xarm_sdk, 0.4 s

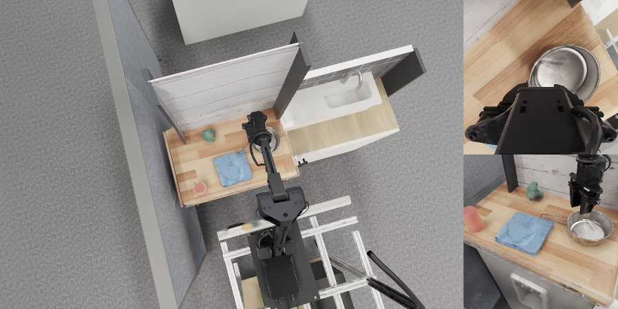R 352 -36 56, -7 -6 -100, -59 -80 9, 30. Camera 164 95 988, 15 -4 -99, -23 -97 0
arm.set_servo_cartesian([352.3, -35.7, 56.2, 175.0, 1.1, -36.5])
arm.set_gripper_position(455)

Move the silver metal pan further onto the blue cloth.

arm.set_servo_cartesian([360.9, -29.1, 53.2, 174.9, 0.6, -38.4])
arm.set_gripper_position(452)
